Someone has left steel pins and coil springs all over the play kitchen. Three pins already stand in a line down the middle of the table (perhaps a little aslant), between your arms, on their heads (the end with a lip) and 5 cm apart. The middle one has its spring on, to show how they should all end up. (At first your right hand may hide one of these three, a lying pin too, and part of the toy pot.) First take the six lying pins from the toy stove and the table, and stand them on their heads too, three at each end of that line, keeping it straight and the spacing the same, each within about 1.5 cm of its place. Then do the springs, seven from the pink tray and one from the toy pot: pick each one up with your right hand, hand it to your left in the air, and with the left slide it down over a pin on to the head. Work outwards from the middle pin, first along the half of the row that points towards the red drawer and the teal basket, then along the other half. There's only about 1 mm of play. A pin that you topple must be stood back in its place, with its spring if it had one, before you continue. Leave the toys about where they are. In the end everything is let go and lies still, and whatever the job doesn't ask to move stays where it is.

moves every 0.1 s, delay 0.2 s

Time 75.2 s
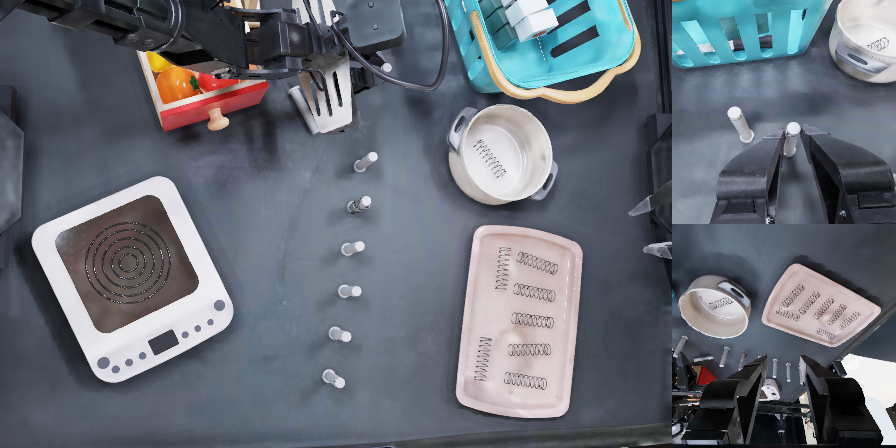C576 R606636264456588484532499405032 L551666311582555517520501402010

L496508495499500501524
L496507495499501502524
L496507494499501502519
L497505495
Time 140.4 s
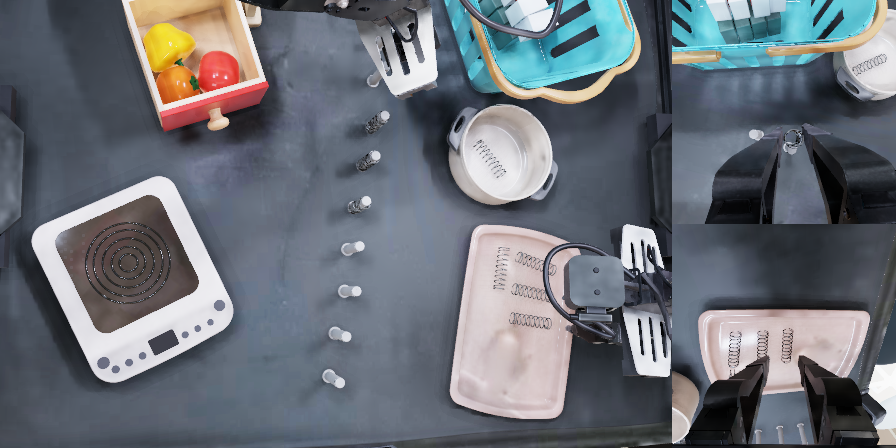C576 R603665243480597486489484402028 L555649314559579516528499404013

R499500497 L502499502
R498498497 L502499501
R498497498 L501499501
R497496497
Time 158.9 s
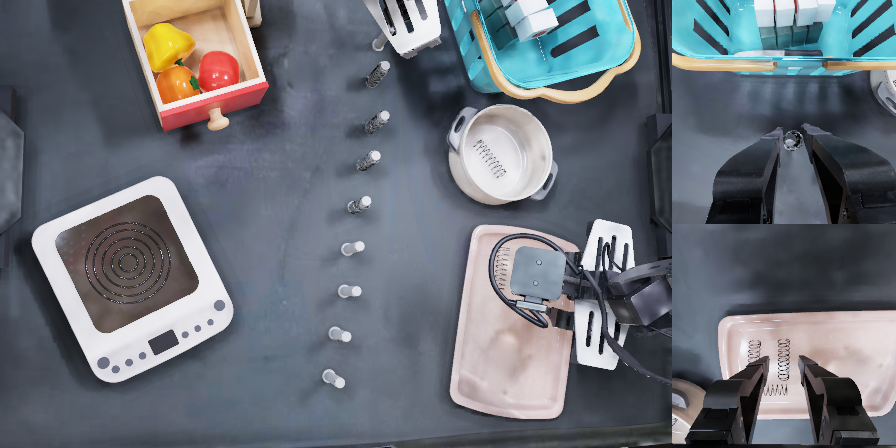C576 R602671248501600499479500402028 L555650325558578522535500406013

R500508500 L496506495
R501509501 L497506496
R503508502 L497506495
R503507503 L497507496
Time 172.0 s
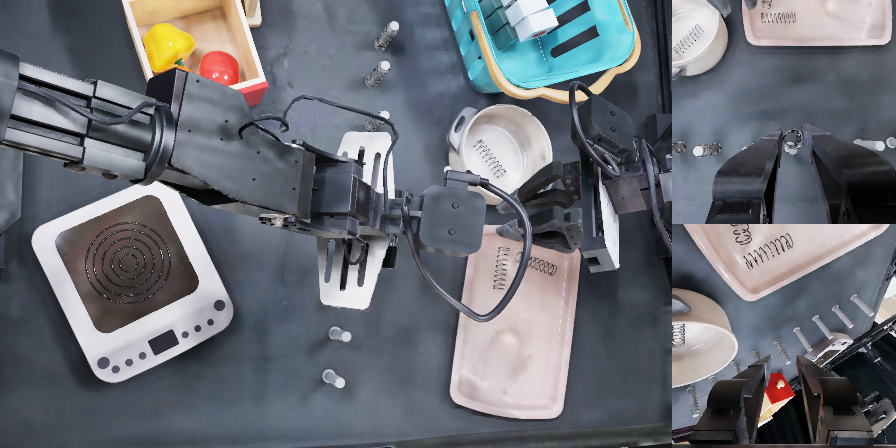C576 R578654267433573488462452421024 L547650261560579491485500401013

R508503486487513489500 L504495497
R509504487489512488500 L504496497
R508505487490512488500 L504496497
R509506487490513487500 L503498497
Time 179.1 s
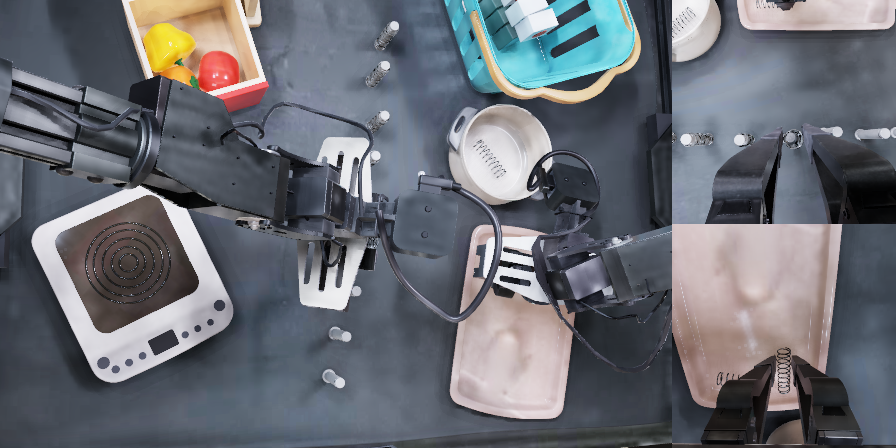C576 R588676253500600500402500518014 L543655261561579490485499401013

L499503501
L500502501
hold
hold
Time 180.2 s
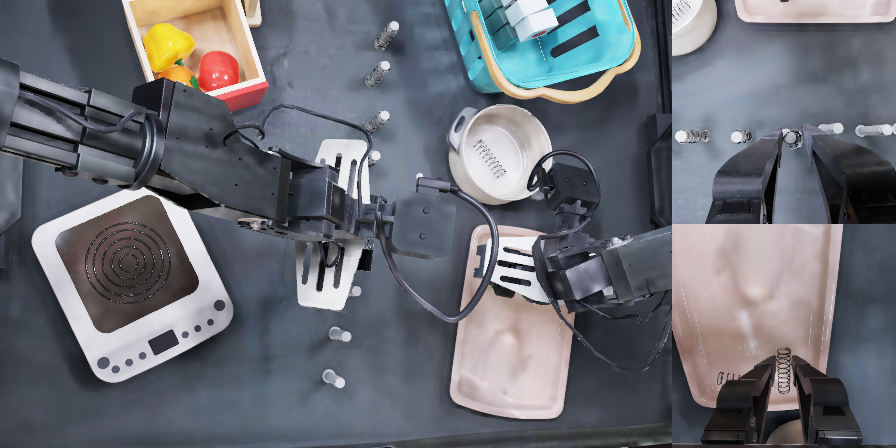C576 R588676253500600500401500516014 L543657261559580490485499401013

R499492500498484509490 L500518501
R498491499498483511490 L498521502500500499490
R498490500498482512490 L498523502
R497490500499481512490 L497521501
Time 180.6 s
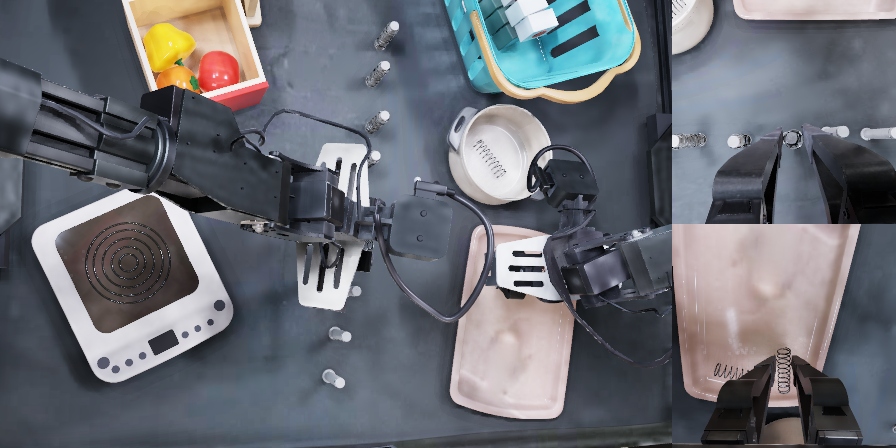C576 R588673253491599496400491497014 L544661261560579490484499401013

R497491501500482512490 L498517502
R497491501500482513490 L498512502
R497491501501482513490 L498510502
R495491503502482513490 L497505502500499500515
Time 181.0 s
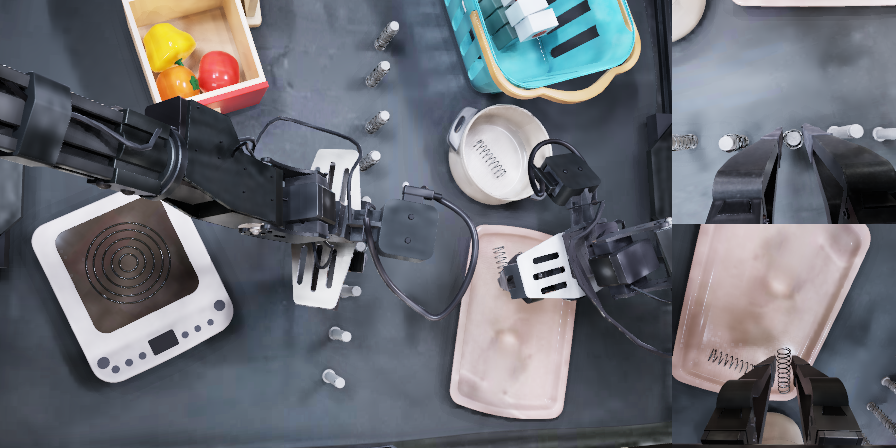C576 R588670252477597491407476473014 L544667261560579490484499401013

R494493505503483513490 L497504502500499500515
R492495508504483513490 L497503502500499501512
R491495512505484514490 L498501501
R489495513506485514490 L498490501500499500500
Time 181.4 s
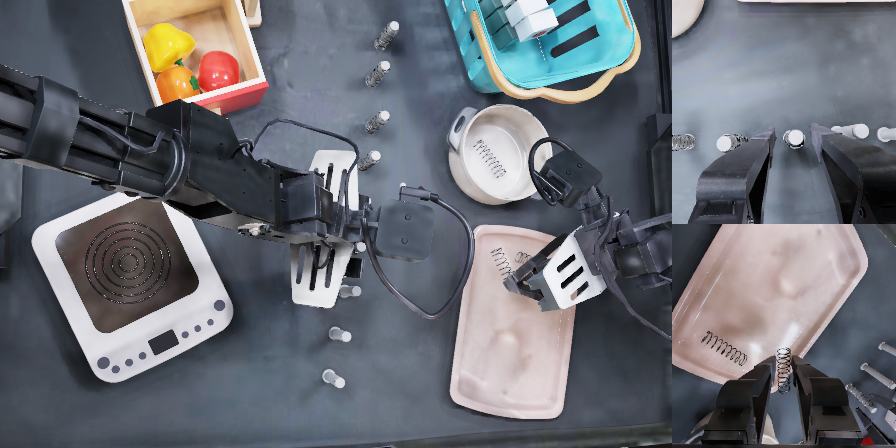C576 R587667253465593486421463451014 L544668261561579490484499401027

R489495514507485514490 L499479501
R489496514508485513490 L504466502500500495500
R489496514508485513490 L512458503499500490500
R488496514509486513490 L521461506498499487505
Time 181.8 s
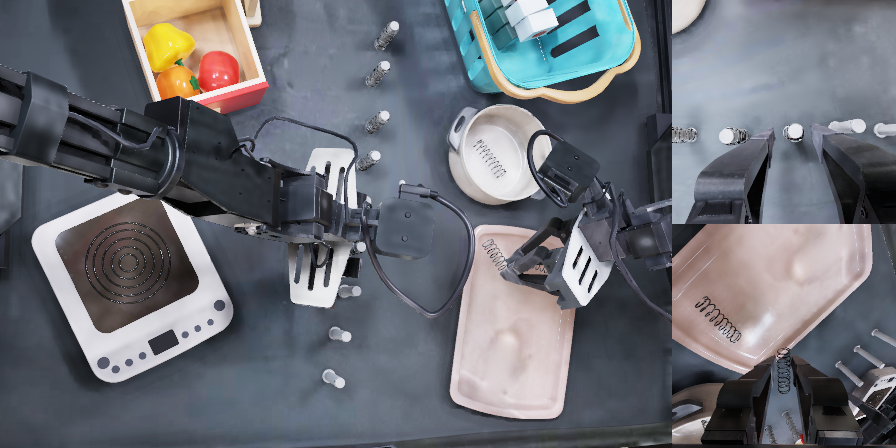C576 R584666256453587485441456432014 L543664261560579490485499401027

R489496514509487513490 L528466507498498485505
R489496514510487513490 L534470509499497480508
R489495514511488513490 L537472510499497477505
R489495515512488513490 L538477510501498475507
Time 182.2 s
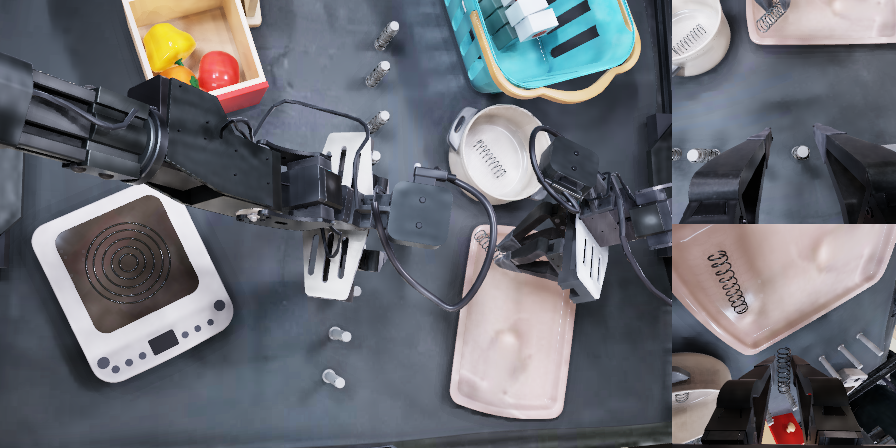C576 R582664260443580484464458417014 L550654264572569491487501401034

R490496514512488513490 L536481510503499475505
R489496515513488512490 L531486510504499478507
R489496515514487512490 L527491508504498481505
R490497515515487511490 L520496506503498486500
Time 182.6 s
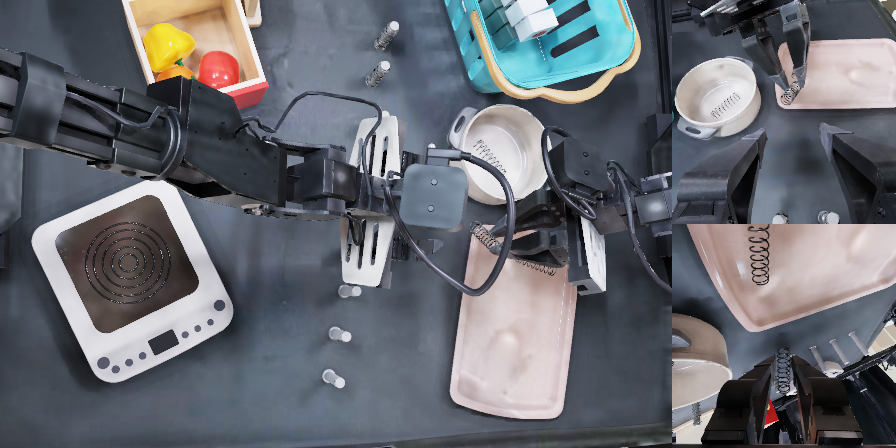C576 R579662264433573485484466407014 L562648268589546495490509401042

R490498515516488511490 L515499505502498490500
R490498514515490510490 L509499503501499494500
R491498514514492510490 L506497501500499497500
R490496513512494509490 L504495501
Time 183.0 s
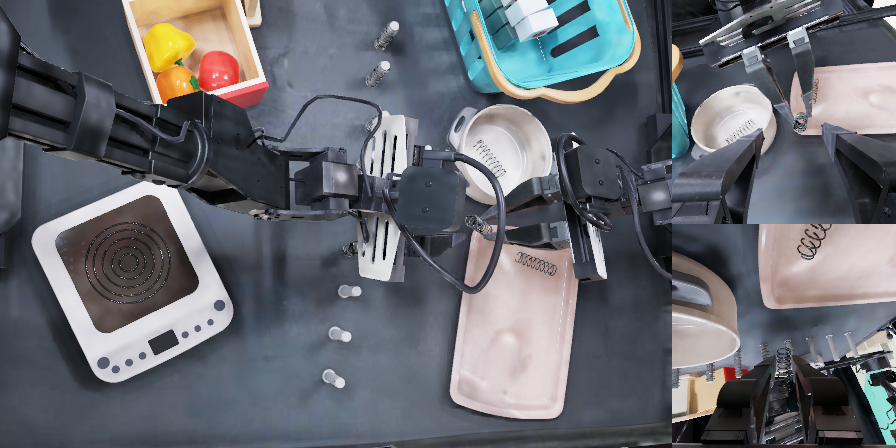C576 R575660267425565486506484401014 L566649270594535499494513401045

R489494513509496508490 L503495500
R489493510505499506490 L503495499
R490492507503500505490 L503495499
R490492505501501504490 L502496499
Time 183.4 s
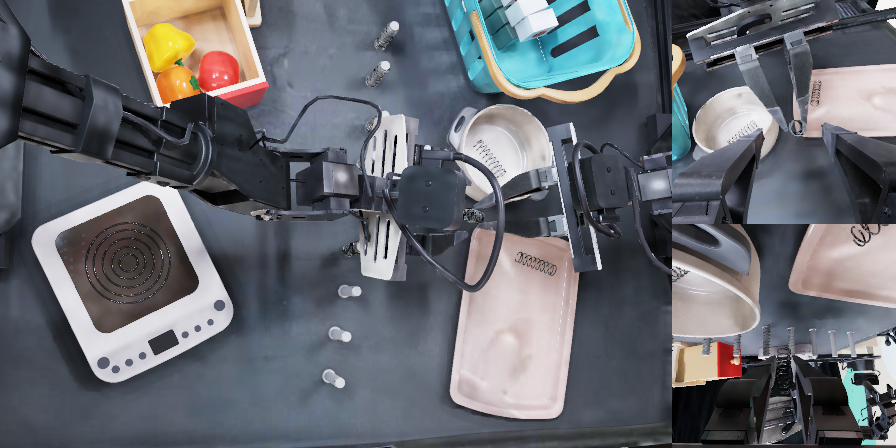C576 R573658270420558487514498401014 L567649270594535499494513401045

R490491505501501504490 L501498500
R489490504500501503490 L501498499
R488488504500502503490
R488488504
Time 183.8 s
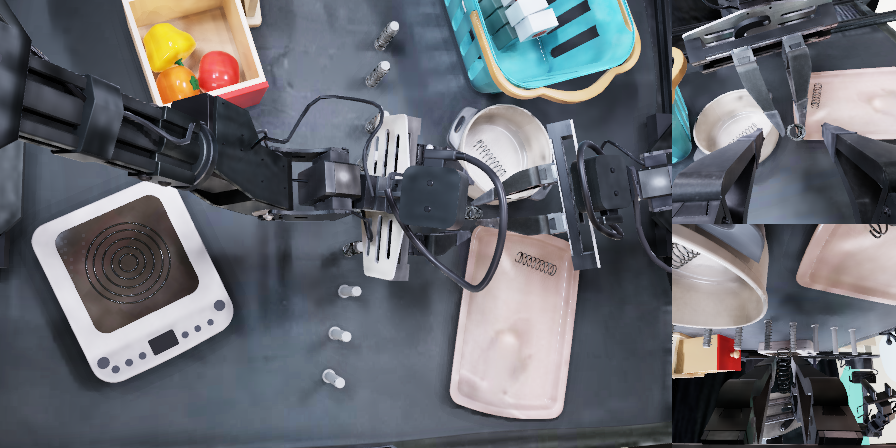C576 R571657270419557487516500401014 L567648270594534499494513401045

R489489504
R491492503
R492493503
R493494503
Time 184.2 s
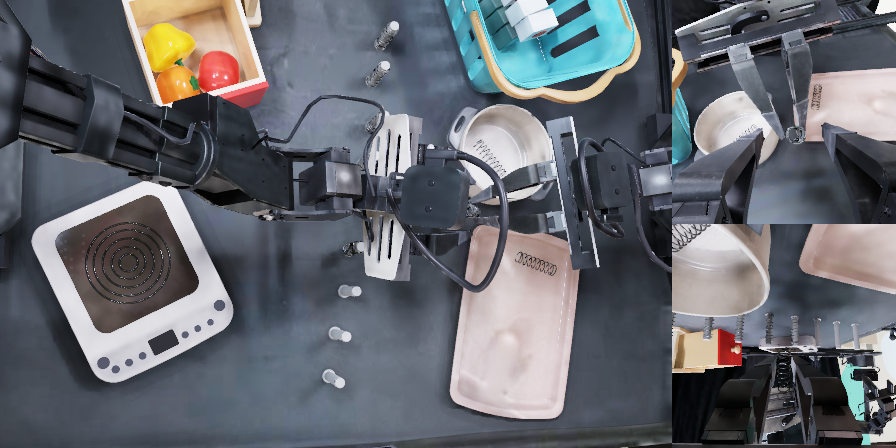C576 R570655270418557488515500401014 L568648270594534499494513401045

R494495503
R493495503
R493495503
R495497503
R497498503
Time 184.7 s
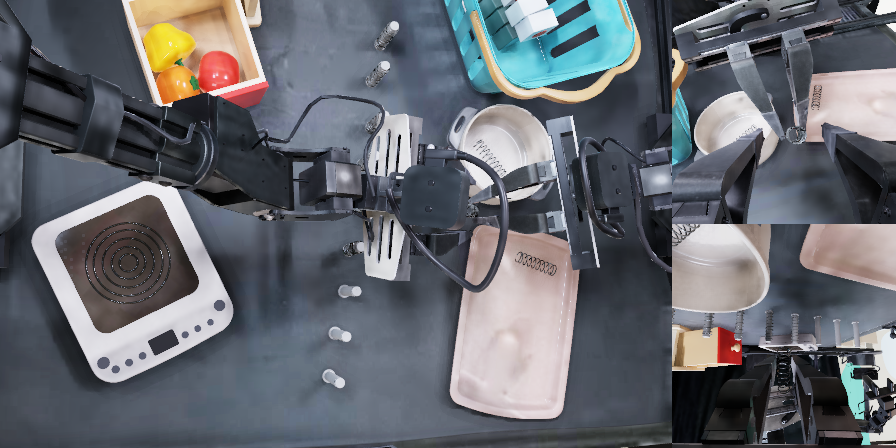C576 R569653270418556488515500401014 L568648270594534499494513401045

R498500502
hold
hold
hold
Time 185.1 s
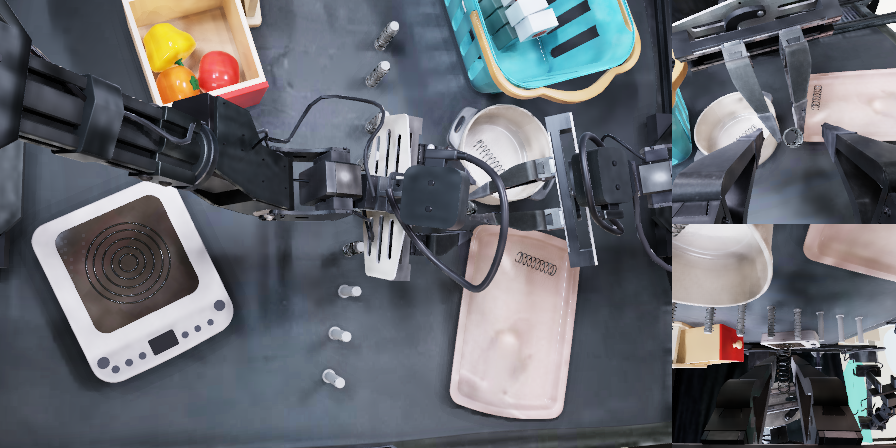C576 R568653271417555488514500401014 L568648270594534499494513401045

hold
hold
L500499500500500500460
L500499500500500500460
L499501500500500500470
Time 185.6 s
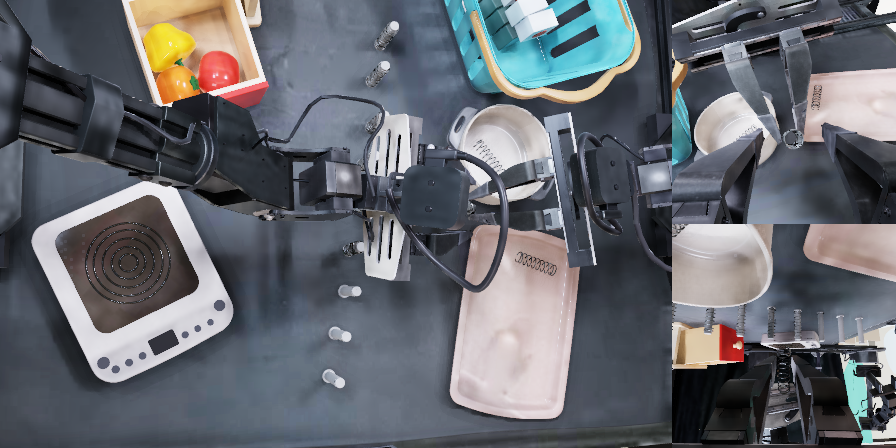C576 R568653271417555488514500401014 L568648270594534499494513401031

L499500500500500500488
L500499500500500500488
L500499500500500500488
R500500500500500500514
R500501500500500500511
R500500500500500500509
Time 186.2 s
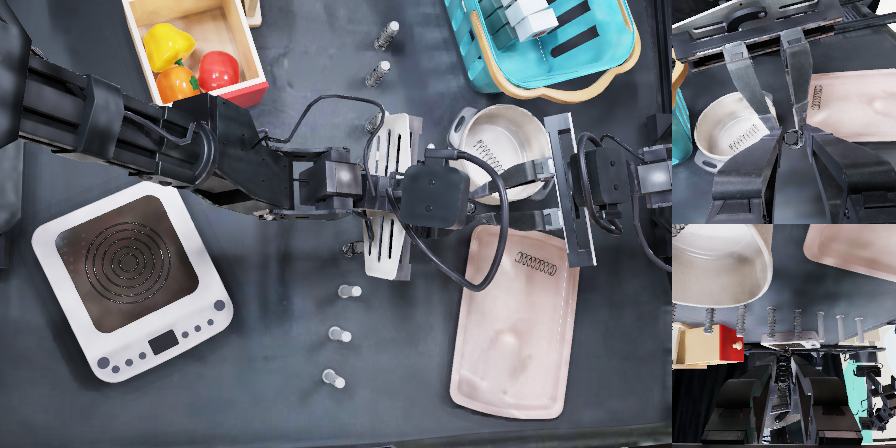C576 R568653271417555488514500401016 L568648270594534499495513401013

hold
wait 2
R506499500497502497500 L495500498499501504490
R510496500494504494500 L490500498498501509490
R517494498491507490500 L482498491496503514490
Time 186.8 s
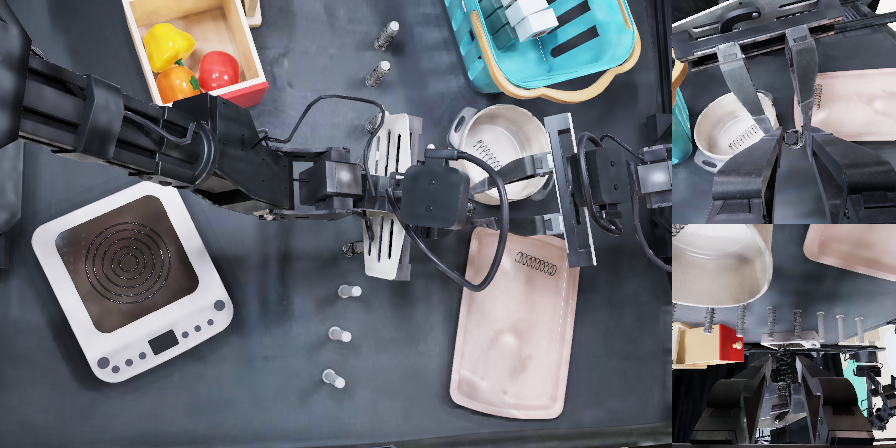C576 R569653271418556488513499401024 L567648270594535499494513401013

R522494497489508488500 L477498485496504518490
R529500490489507484500 L474497477497506520490
R533504484489505482500 L472496471498507521490
R536509479490504480500 L472495467500507521490
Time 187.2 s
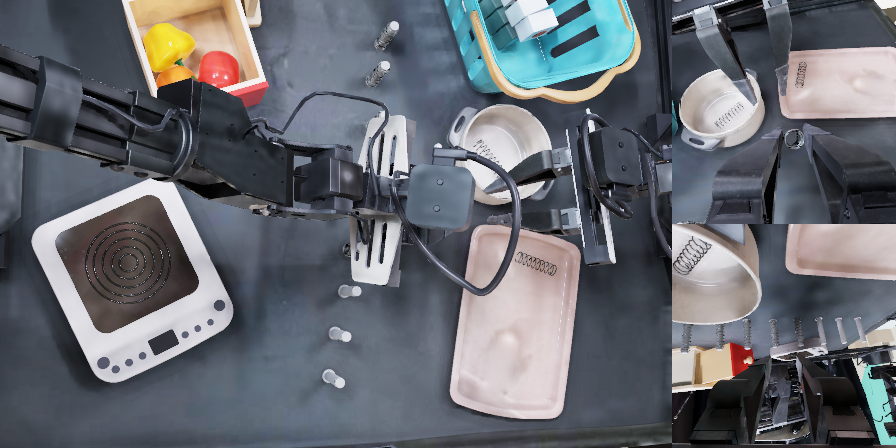C576 R576653271426567490500486401024 L560648266584553493488505401013

R537510478490505479500 L471497466500507521490
R538511477493504478500 L474499470501506518490
R536510479496503479500 L478502474502506515490
R524507486498501486500 L487502483501504509490
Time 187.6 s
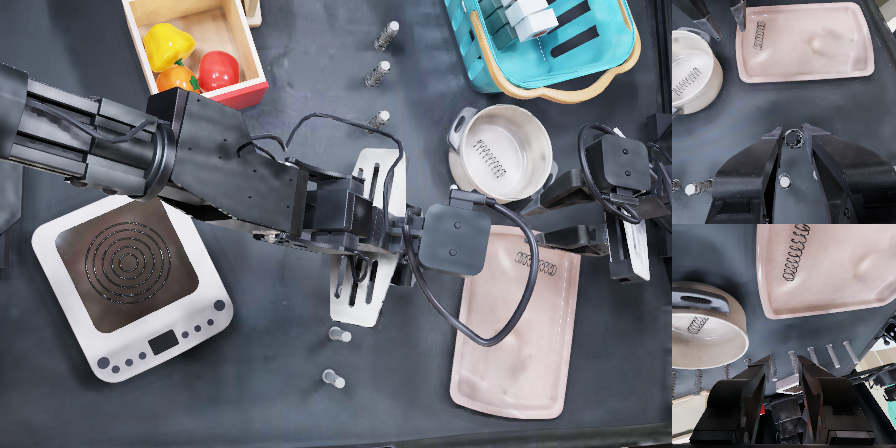C576 R589657265446583486488476404024 L550647254568572486479501402013

R521507489500500487505 L494503490500502505490
R521507489501501487505 L497505494500501503490
R521507487501501487500 L498507495501501503490
R514505491501499491500 L498507495
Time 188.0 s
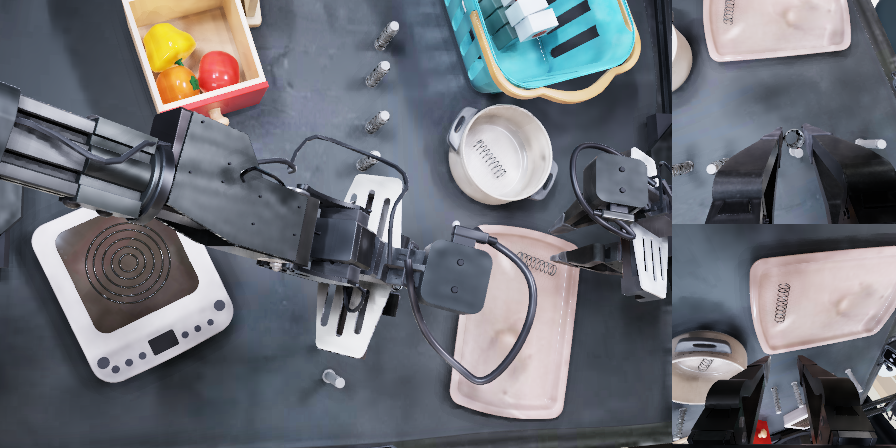C576 R598659261461591486480477405029 L547648250561578484476499403013

R511507494502500491500 L499506496
R509508495502501490500 L499506497
R509508494502501490500 L500505496
R508507495502501491500 L500506497
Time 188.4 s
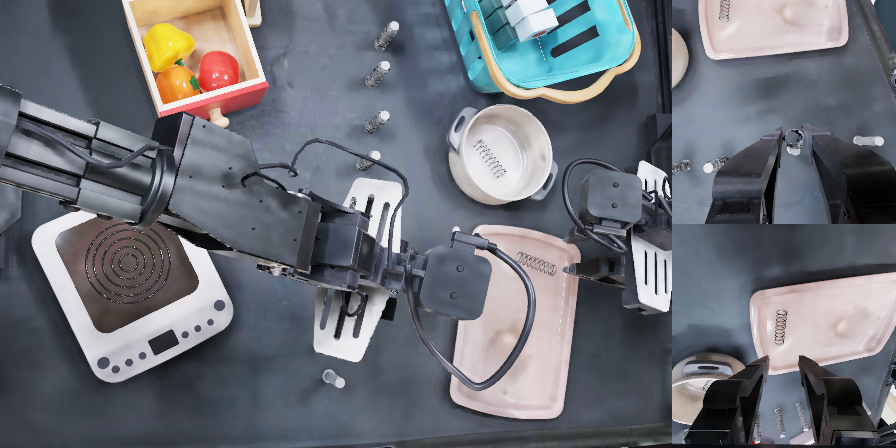C576 R602662259472595489476482405029 L547648250560579484475500403013

R506505496501500493500 L500504497
R505506496502500493500 L500502499
R504508497502502492500
R504509497503502492500
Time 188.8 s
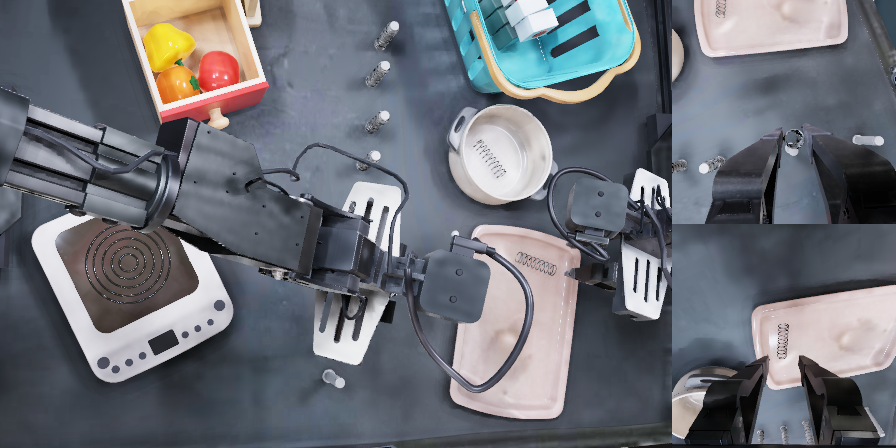C576 R604664258481598491472486405029 L546649249559579484475499403013

R503505498502501495500
R502502498
R501501498
R501500498
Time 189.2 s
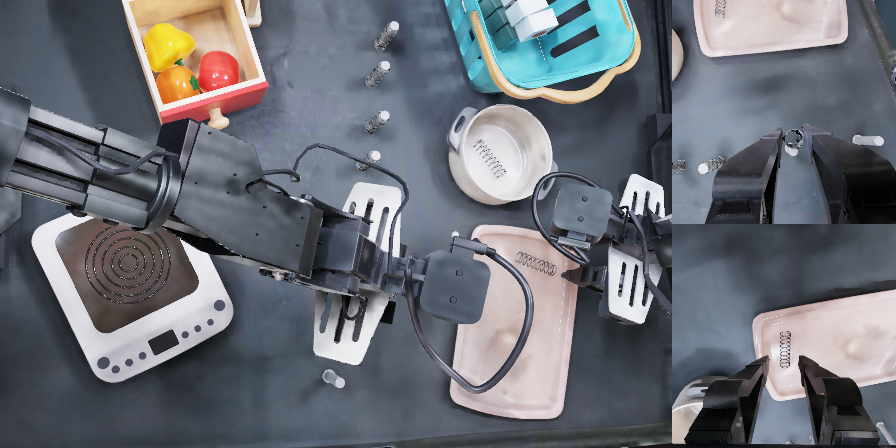C576 R605666258487599494469490406029 L546649249559579484475499403013

R501500499
hold
hold
hold
hold
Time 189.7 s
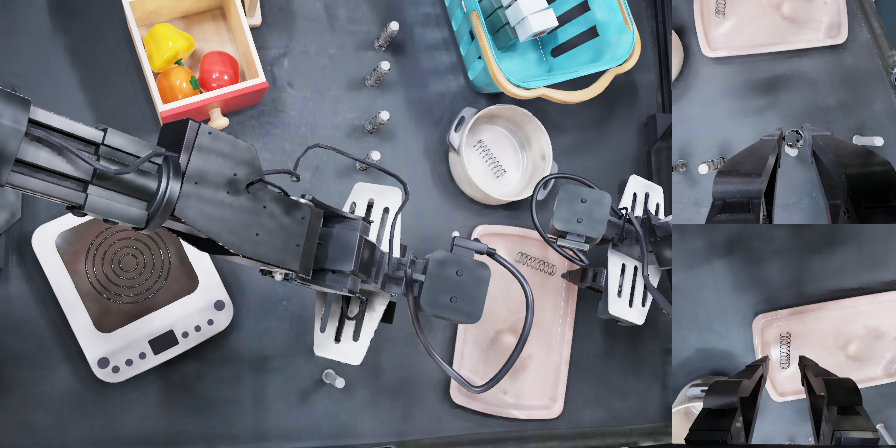C576 R605666257488599494469490405029 L547649249559579484475499403013

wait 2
R497505498501501496500 L497501501
R494510497503502492500 L493502500
R494513498504502490500 L490505501
R496514498504502490500 L487506501
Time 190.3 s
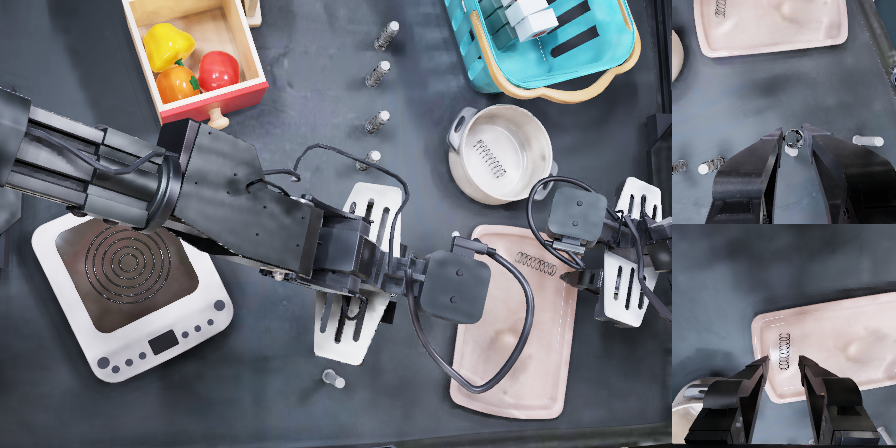C576 R604667257492600496468493406029 L546650249559579484475499403013

R498509499502502494500 L490504500
R500508500501501497500 L492504501
R500508500 L493505500
R500508500 L494505500
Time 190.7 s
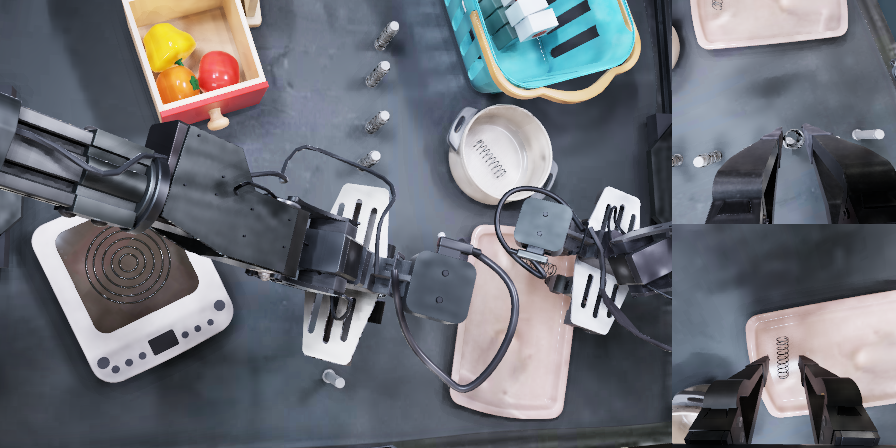C576 R603671256501600500466500406029 L544651249559579484475499403013

R500508500 L495506501
R501509500 L495507501
R503508501 L495507501
R504506502 L495508501
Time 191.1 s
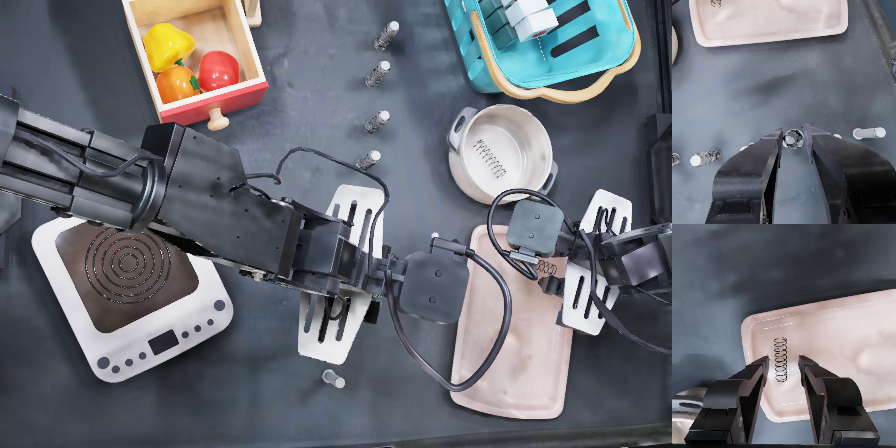C576 R602674256500600499466499406029 L544652249560579484475499403013

R505506502 L495508501
R505506502 L495508501
R505504502 L495507501
R505503502 L495506501
